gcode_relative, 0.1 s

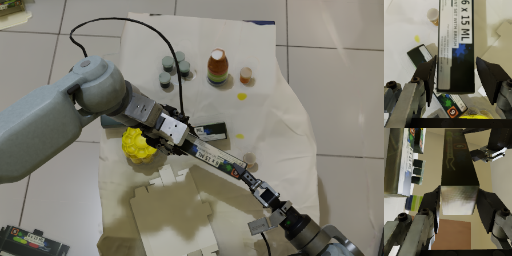R 501 -97 79, 66 74 12, -26 7 96, 36. L 541 8 102, 0 -55 -83, -87 41 -28, 44. Camera 125 -22 1113, 41 3 -91, 7 -100 0

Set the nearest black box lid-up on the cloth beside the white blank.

T1 G91 G1 X0.0 Y0.0 Z0.0 A0.0 B0.0 C0.0 S32.6
T2 G91 G1 X0.0 Y0.0 Z0.0 A0.0 B0.0 C0.0 S41.3
